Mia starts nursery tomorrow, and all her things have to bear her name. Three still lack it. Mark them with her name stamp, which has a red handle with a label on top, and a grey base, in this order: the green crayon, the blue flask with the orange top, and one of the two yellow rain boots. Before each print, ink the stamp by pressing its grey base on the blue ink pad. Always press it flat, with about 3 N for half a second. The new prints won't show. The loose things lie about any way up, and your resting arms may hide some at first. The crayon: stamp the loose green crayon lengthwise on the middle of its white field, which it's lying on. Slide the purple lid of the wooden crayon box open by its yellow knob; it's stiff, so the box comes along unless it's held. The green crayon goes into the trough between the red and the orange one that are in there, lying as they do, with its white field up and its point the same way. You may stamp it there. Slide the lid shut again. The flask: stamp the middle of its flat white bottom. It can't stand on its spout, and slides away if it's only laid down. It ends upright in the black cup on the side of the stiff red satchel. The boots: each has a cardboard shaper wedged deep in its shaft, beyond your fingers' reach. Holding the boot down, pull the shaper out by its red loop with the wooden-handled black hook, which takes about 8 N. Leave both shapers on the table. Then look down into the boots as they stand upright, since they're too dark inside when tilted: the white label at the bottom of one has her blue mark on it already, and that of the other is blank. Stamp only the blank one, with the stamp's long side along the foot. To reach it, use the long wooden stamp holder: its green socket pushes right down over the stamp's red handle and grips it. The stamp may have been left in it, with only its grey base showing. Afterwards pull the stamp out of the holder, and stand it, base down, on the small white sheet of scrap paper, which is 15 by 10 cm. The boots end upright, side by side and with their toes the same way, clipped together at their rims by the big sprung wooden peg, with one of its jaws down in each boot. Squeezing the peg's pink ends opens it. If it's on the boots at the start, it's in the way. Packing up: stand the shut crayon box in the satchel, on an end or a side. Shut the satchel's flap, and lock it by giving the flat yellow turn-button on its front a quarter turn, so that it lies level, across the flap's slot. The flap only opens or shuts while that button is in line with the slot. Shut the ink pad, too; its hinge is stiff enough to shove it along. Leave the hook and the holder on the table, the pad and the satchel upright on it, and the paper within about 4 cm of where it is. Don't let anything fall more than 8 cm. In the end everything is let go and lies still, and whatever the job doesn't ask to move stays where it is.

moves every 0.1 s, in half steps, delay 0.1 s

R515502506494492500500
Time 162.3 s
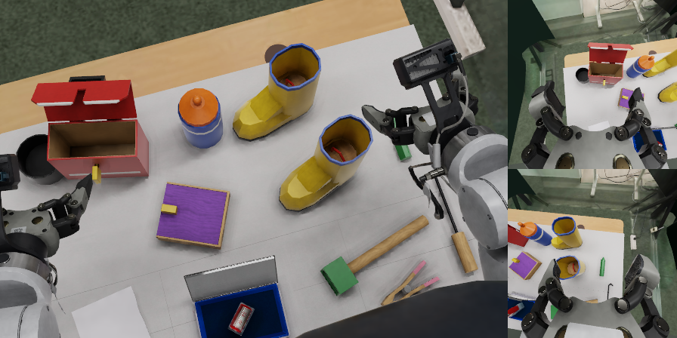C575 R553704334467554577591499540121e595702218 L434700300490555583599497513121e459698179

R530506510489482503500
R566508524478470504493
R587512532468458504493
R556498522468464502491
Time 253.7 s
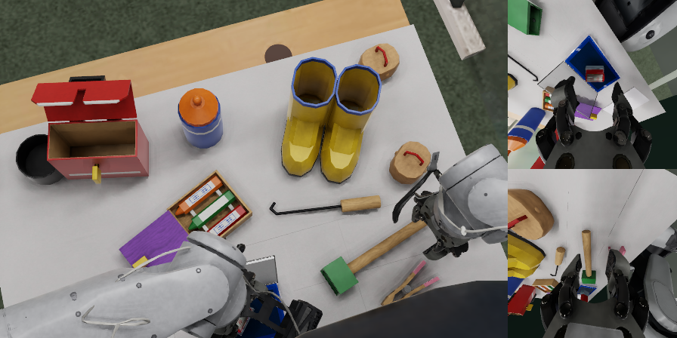C575 R569750290501600502556501417046e636660258 L496741257516598489457497410063e418654233

R489502511
hold
hold
hold
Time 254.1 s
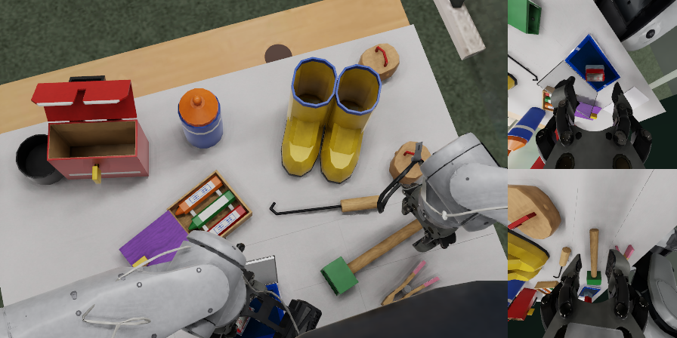C575 R567750293502600501555500417046e633662261 L496741258515598489457497410063e419654234

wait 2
L501504498
L501510498
L503522497
L504532495502502501500e509498511
L504536495e511496513
L501534498
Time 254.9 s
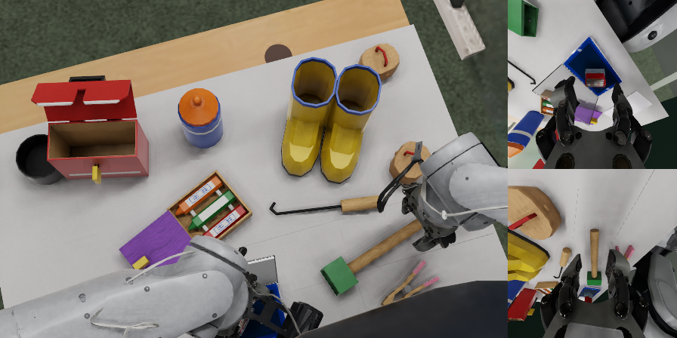C575 R567750293502600501555500417046e632662261 L497746257516598490457497410063e420655234

L501530498500502500500
L504526495
L501520496e507492512
L501512496e508484517
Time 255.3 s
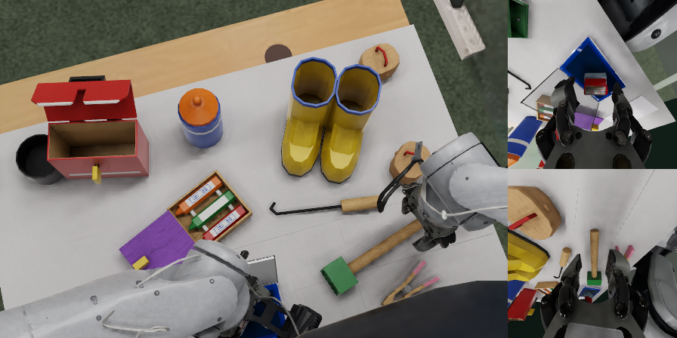C575 R567750293502600501555500417046e632662261 L497751257516598490456498410063e421656236

L496504501502502501460
L498502499500500500460
L498500499500500500460
L498500499500500500460
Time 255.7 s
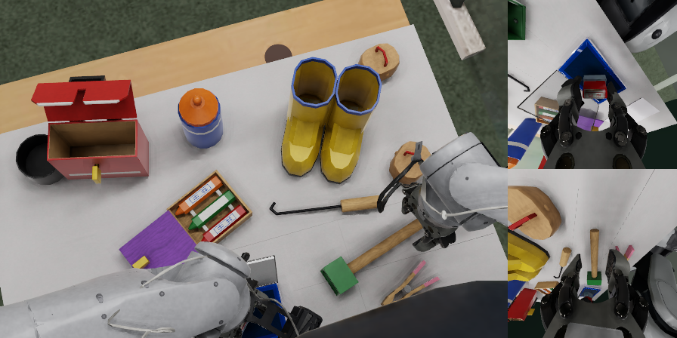C575 R567750293502600501555500417046e632662261 L497752257516598490456498410042e422654237

L498500499500500500460
L498500499500500500460
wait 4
L500496500
L500492500
L500492500500482500490
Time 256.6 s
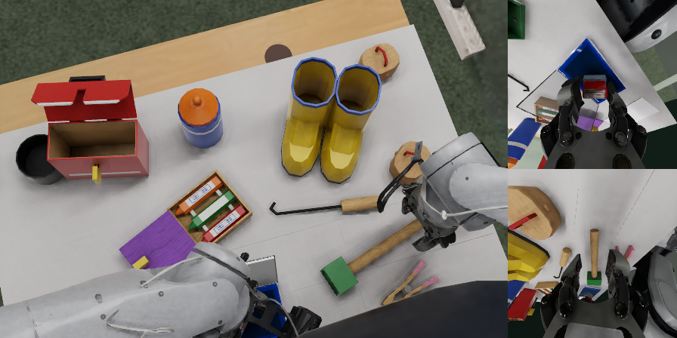C575 R567750293502600501555500417046e632662261 L497752256516598490456498410042e422654237

L501492502500464500490
L502496499500456500490e489508487
L503498497500454500490
L501500496498452499490
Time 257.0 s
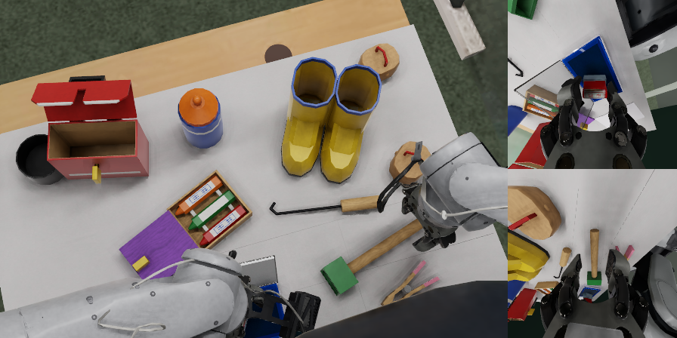C575 R567750293502600501555500417046e632662261 L497751257518598496485499401042e420655235

L503500497498452499490
L504504495498470499490
L504506493499486498490
L501506496498494499490
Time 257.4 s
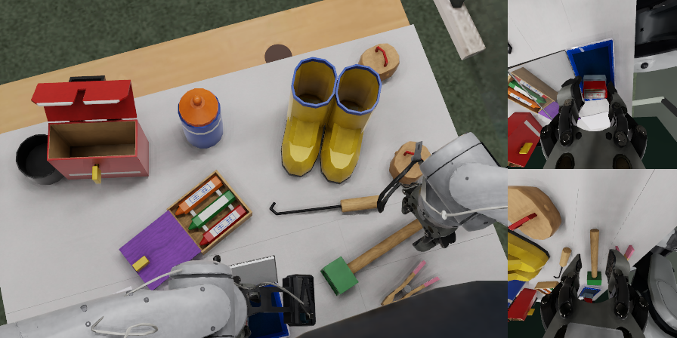C575 R567750293502600501555500417046e632662261 L497752257518598500507498400042e419658232

L502504499
L502502501500500500520
L502502499500500500520
L502500499500500500518
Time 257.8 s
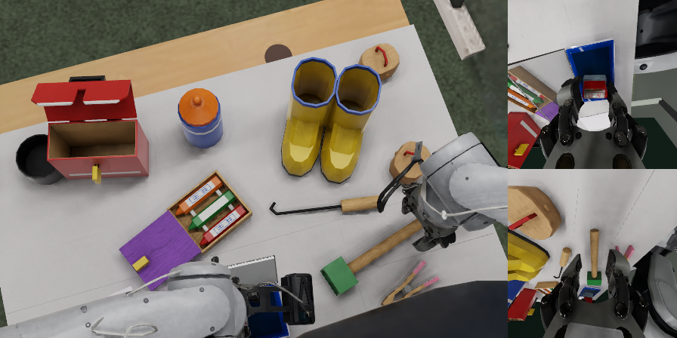C575 R567750293502600501555500417046e632662261 L497752257518598500509498400050e419658232

L502500499500500500505
hold
hold
hold
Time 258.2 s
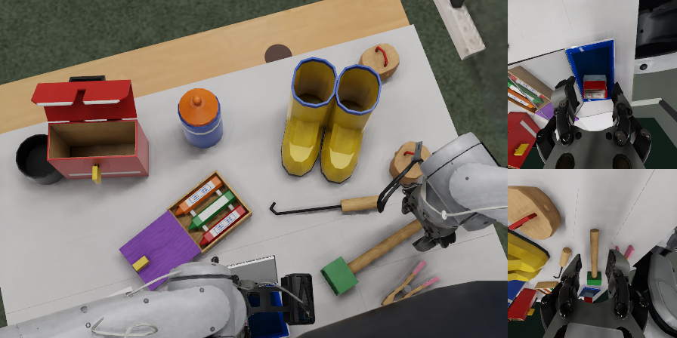C575 R567750293502600501555500417046e632662261 L497752257518598500509498400062e419658232

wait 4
R500508500 L498486499
R500516500 L496472499
R501534496 L491454502
R499548496500502500500 L489446503
R500548494e489504511 L490456506
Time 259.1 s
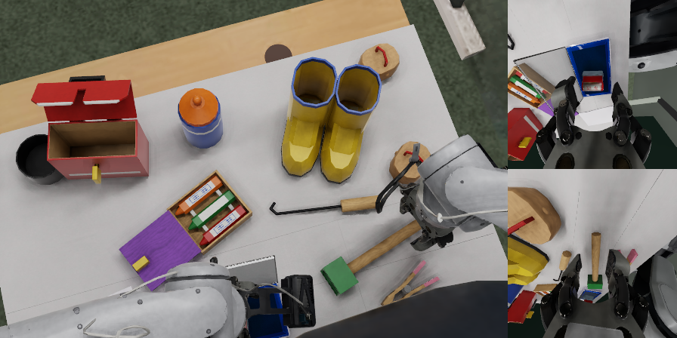C575 R567754294502600502555501417046e631663261 L497746256518598499508498400062e417656231

R500540494e489498516 L493472504
R502524501 L495486503
R501514502 L498494501
R500506500500502500460
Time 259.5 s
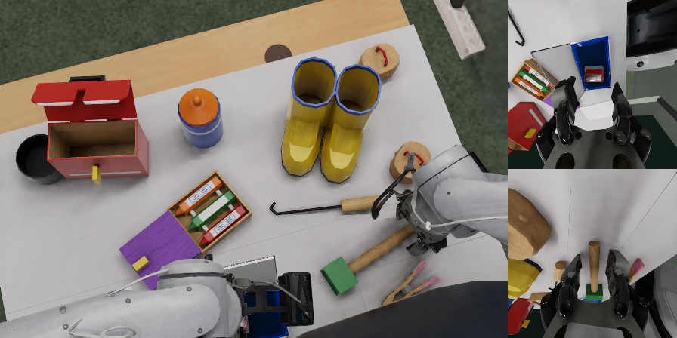C575 R567762293502600502555500416046e630664263 L496741256518598500509498400062e415653231

R500504500500502500460
R499502498500500500467
R501502498500500500483
R501502498500500500483
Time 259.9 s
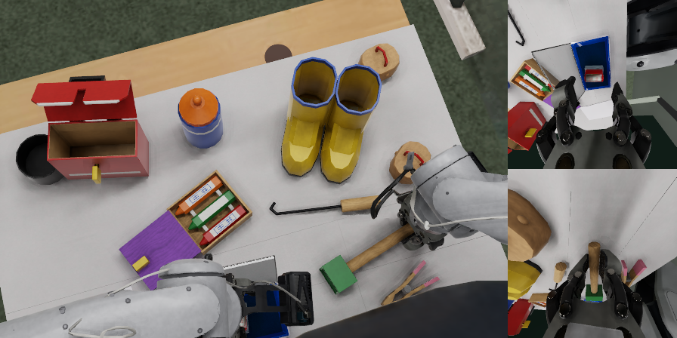C575 R567762293502600502555500416018e630664263 L496741257518598500509498400062e413652229

R501500498500500500483
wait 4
R501486498 L498486501503496490508
R501470498 L498474501505492483508
R481440507511492505490 L481456503510482465509
R465418513521482508490 L468442502511476451505
R442432515532470513490e513472504 L431464502511474453516
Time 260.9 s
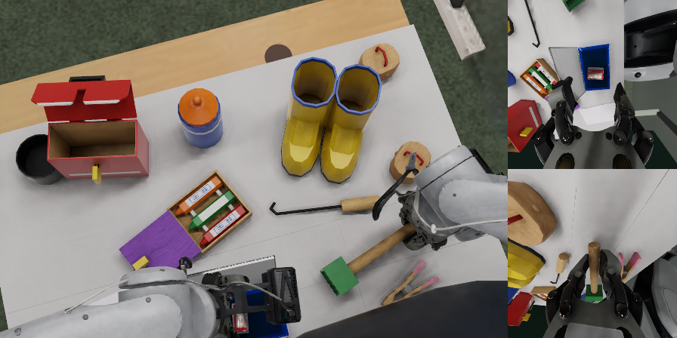C575 R565754293501600506558504418018e631662263 L495734257537593506517500401071e407649220

R431456518541462518490e508484502 L413488501510478457514
R425470508541460518490 L407518497510474457511
R426472506541460518490 L413536501511472453500
R425474500541460518490 L440552492506478462511
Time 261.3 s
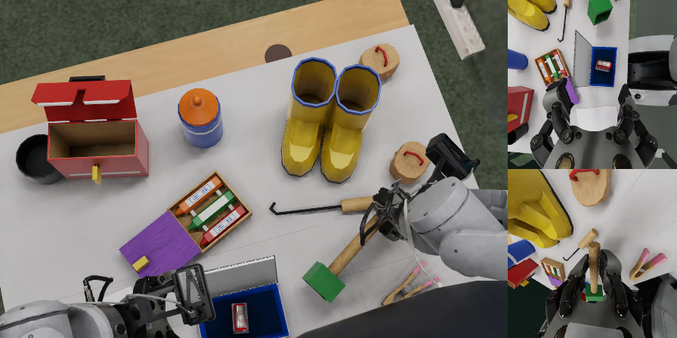C575 R552745298485593533574533442018e633659263 L481731259565573523533501405087e396643195

R428472497539460515490 L465560490504482472510
R430468489540458513490 L492544492502488478508e508532494
R431462485540458513490 L494534490500492485500e507528496
R436458476540458511490 L499516498500496494500
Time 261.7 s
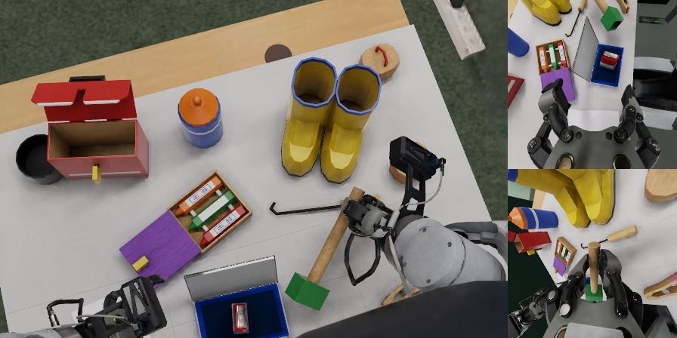C575 R537739299463576552581554479018e633660262 L475739258575558533543496410098e396646190

R440452471540460511490 L499510498
R442448463541460509490
R443446459542458507490
R443446457541458509490
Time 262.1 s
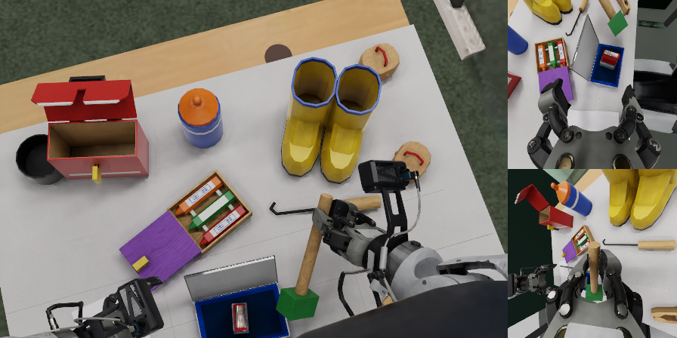C575 R525728295441555559577560521018e633660263 L475741258575556534544496410099e397647190

R445444460543458510490
R447446458543458510490
R448446455541460509490e497502503
R453452454541460509490e498502501
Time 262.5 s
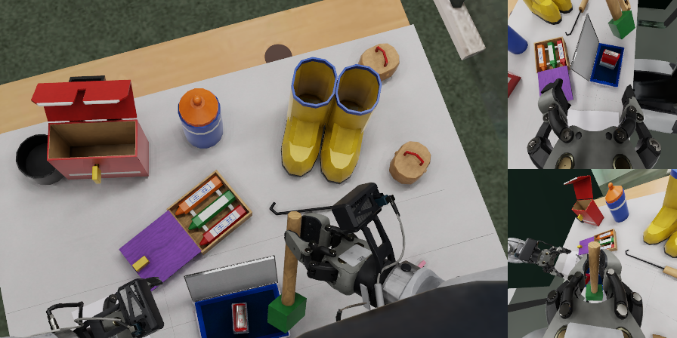C575 R513716286421532552560552561018e632659264 L475741257575557534544496410099e397647190

R458454451540460511490
R461458448540458513490
R461456446539458515490
R463458446541458516490
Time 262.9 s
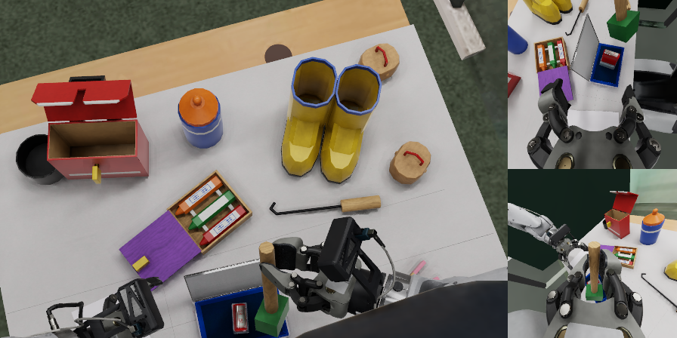C575 R503705275406511531533534588018e631659266 L475741257575557534544496410099e397647190

R462458444541458516490
R462462444539458515490
R462462442539456515490
R476494466526474509490e475514514
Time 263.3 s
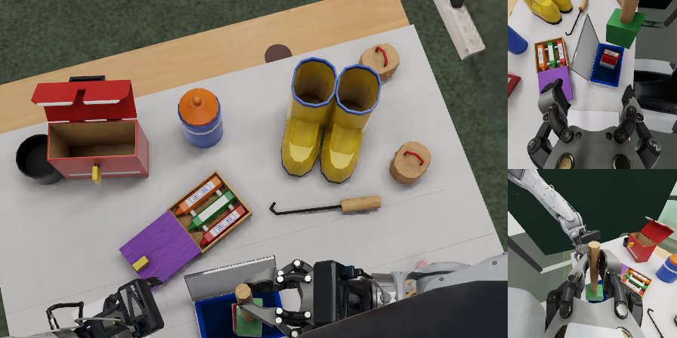C575 R495696262400495501501508600018e626658270 L475741257575557534544496410099e397647190

R488524490511490505490e481524501
R496532499
R498520499
R498508499
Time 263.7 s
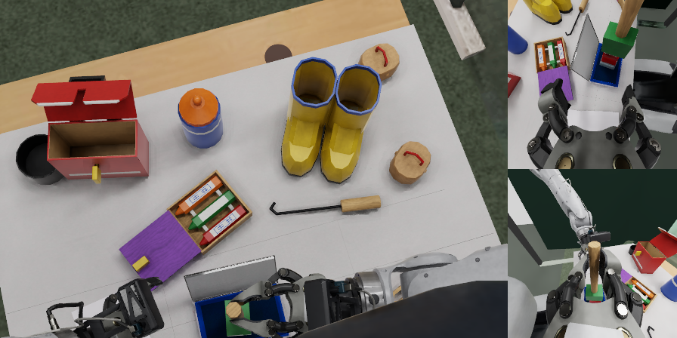C575 R493699259401492492492500600018e623661272 L475741257575557534544496410099e397647190

hold
hold
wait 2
R501502504
R503504505502502501490
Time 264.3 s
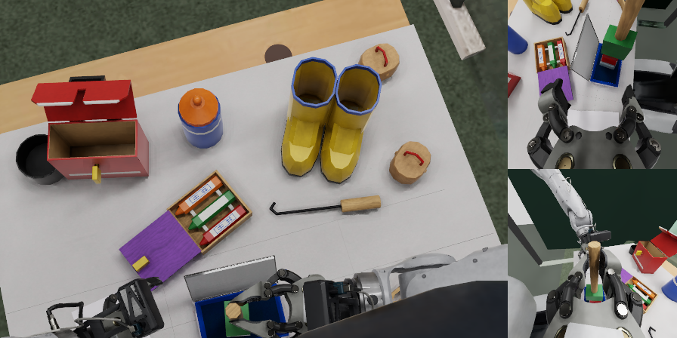C575 R493700259401492492492500600018e622662272 L475741257575557534544496410099e397647190

R503508505
R503510503
R502510501
R501506498
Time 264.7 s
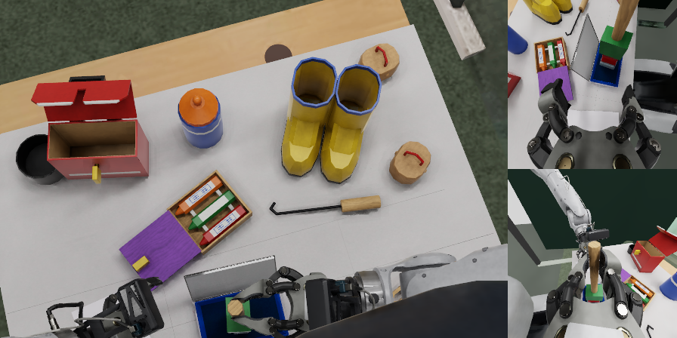C575 R494701260401492493493499600018e622662271 L475741257575557534544496410099e397647190

hold
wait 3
R502506501
R502512501
R500512500
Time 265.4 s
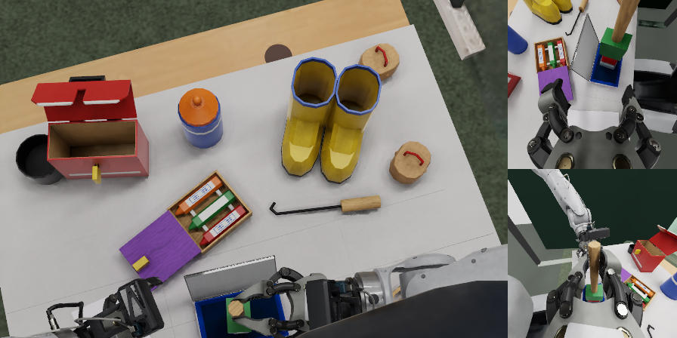C575 R494702260401492493493499600018e622662271 L475741257575557534544496410099e397647190

R501512498
R501514498
R501512498
R498512499
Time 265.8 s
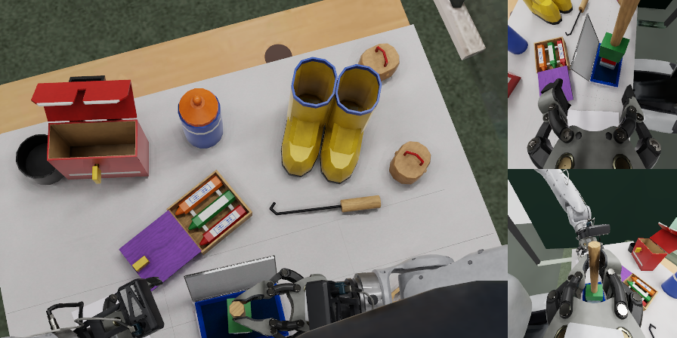C575 R494705260401492493493499600018e621664271 L475741257575557534544496410099e397647190

R500512500
R500512500
R500512500
R500514500
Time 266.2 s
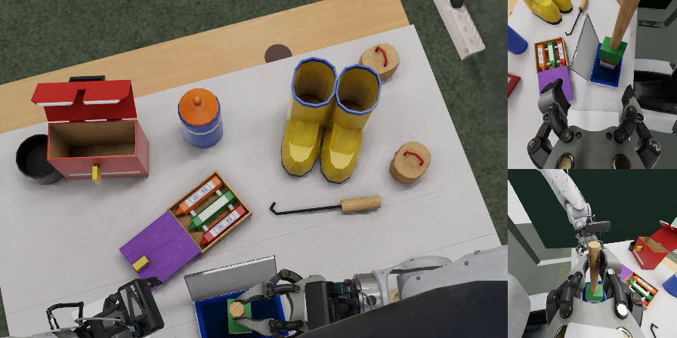C575 R494707260401492493493499600018e620665271 L475741257575557534544496410099e397647190

R500512500
R500516500
R501518498
R502518499
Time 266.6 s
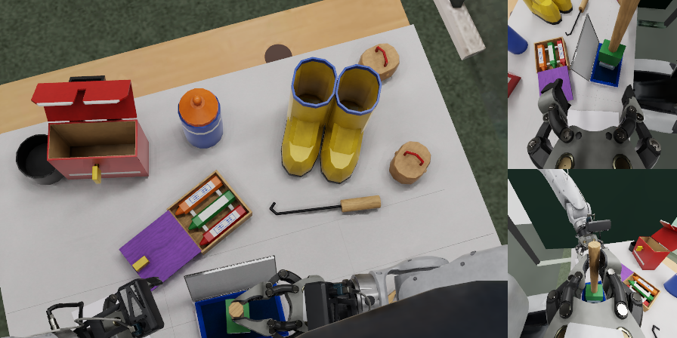C575 R494709260401491493493499600018e619666271 L475741257575557534544496410099e397647190

R500510500
R500510500
R500510500
R502506501
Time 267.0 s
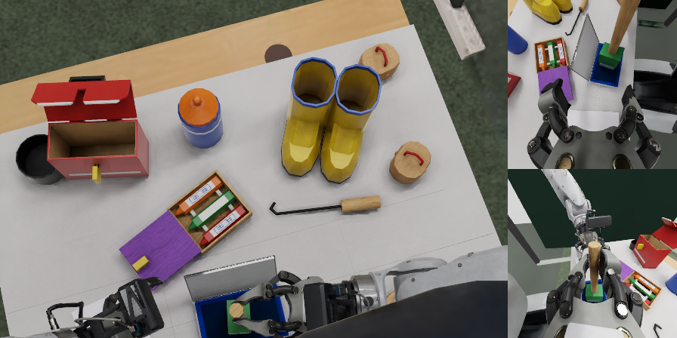C575 R494711260401492493493499600018e619666271 L475741257575557534544496410099e397647190

R502504501
R502504501
R502504501
R502504501
R502504501
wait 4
R500504500
R500504500
R500504500
R500504500
R500504500
R500504500
R500504500
R500504500
R500504500
R500504500
R500504500
R500504500
R500500500
R500494500
R500486500
R500478500
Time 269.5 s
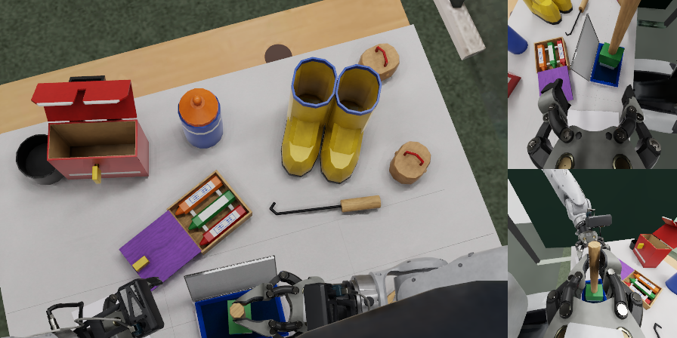C575 R494711260401492493493499600018e619666271 L475741257575557534544496410099e397647190

R498476501
R496476501
R496482501
R496486499
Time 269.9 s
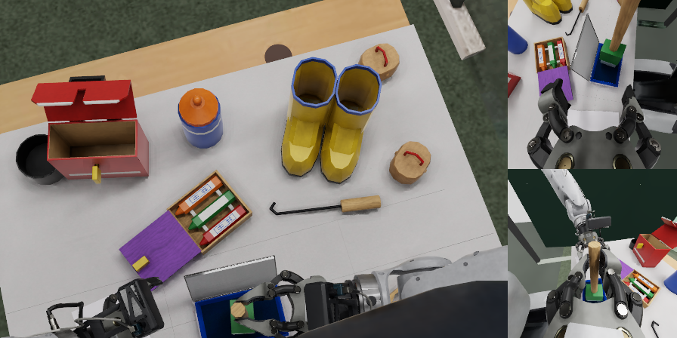C575 R494709260400493493493499600018e620665271 L475741257575557534544496410099e397647190

R496488501
R496488501
R496488501
R496488501
R496488501
R496490499
R498494499
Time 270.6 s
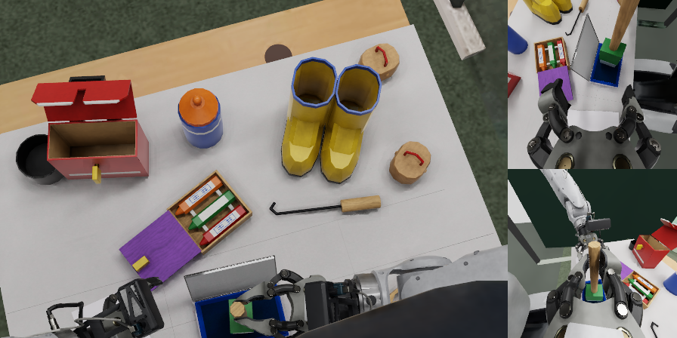C575 R494708260400493493493499600018e620665271 L475741257575557534544496410099e397647190

R498496499
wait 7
R500504500
R502512501
R502512501
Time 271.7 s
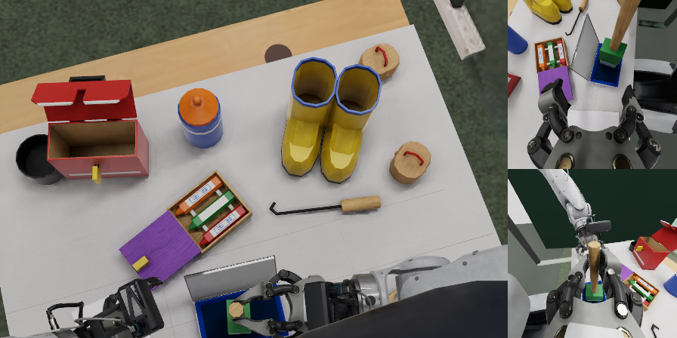C575 R494708260401492493493499600018e620665271 L475741257575557534544496410099e397647190

R502512499
R501512498
R502514499
R502512499
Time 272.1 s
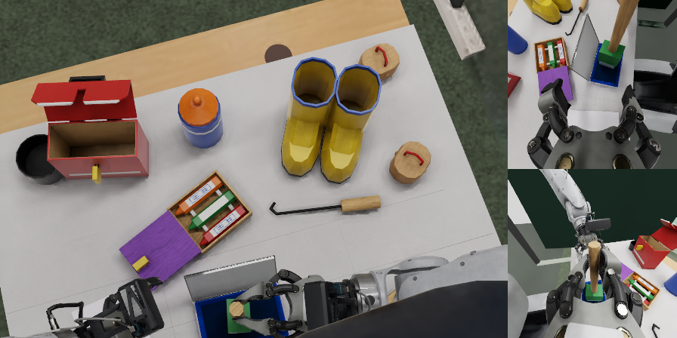C575 R494709260401492493493499600018e619666271 L475741257575557534544496410099e397647190

R502512499
R501510498
R501508498
R501506498
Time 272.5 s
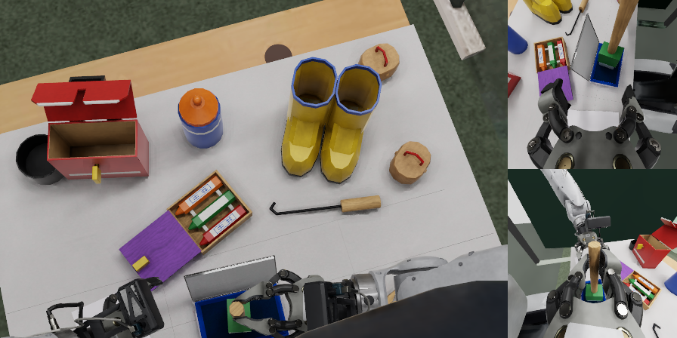C575 R494710260401492493493499600018e619666271 L475741257575557534544496410099e397647190

R502506499
R502506499
R502504499
R502504499
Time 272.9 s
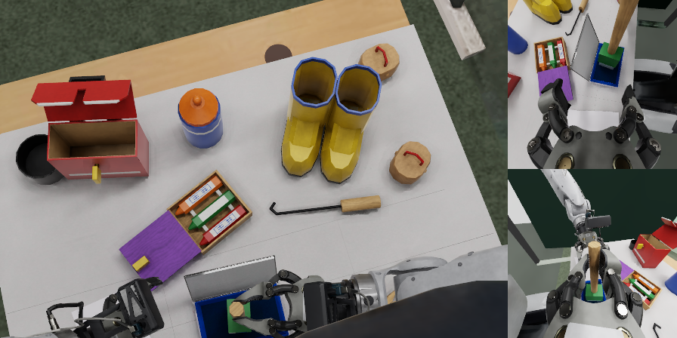C575 R494711260401492493493499600018e619666271 L475741257575557534544496410099e397647190

hold
hold
hold
hold
R500504500
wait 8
R500494500 L483500508501496498500
R500488500 L465502513501490496500
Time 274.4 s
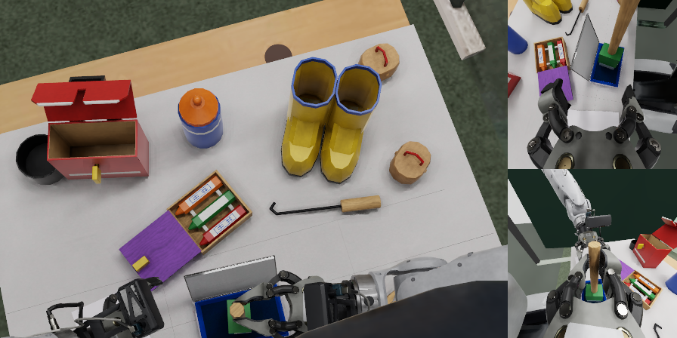C575 R494711260401492493493499600018e619666271 L474741258575556534544496410099e397647190

R499452502502502501490 L428508528500478494500
R499416504 L401512541498470491500
R491378510511510511490 L409524566497464497500
R484362519522516518490 L435532586496460501500
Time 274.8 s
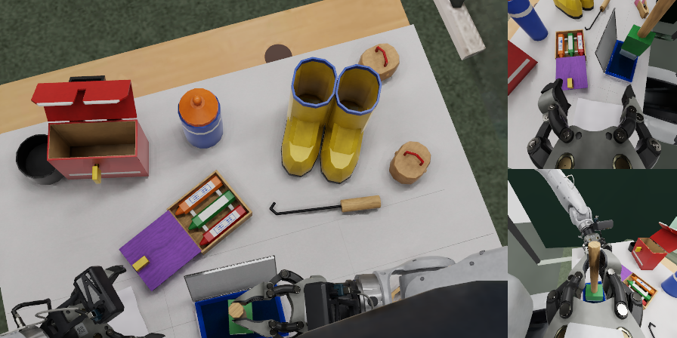C575 R494702260400493495495497600018e622663271 L461742265571553546558493419099e397648190

R481356524524520519490e522486489 L497534593497464503500
R478360533524522517490e515492492 L538538589498466506500
R471388567514532510490 L563530571501474504500e530560533
R463418596506540502490 L562526554501482504500e530556525
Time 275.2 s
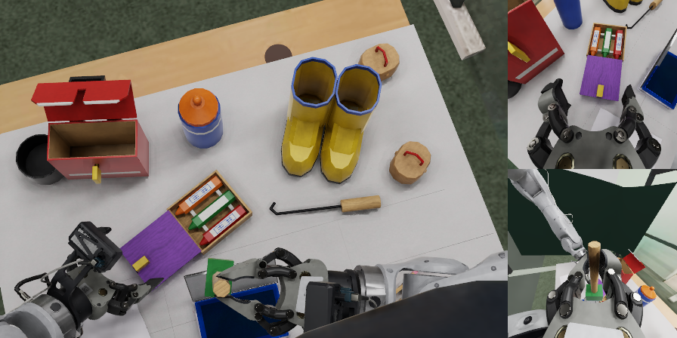C575 R490677267402483510512482598018e625660271 L459750283555556562577495437099e400655196

R459450611501544496490 L542516535501488502500
R456466614495544495490 L527510522500492500500
R463506612488546497490e432550512 L508508510
R468528607488550499490e424570498 L503502503
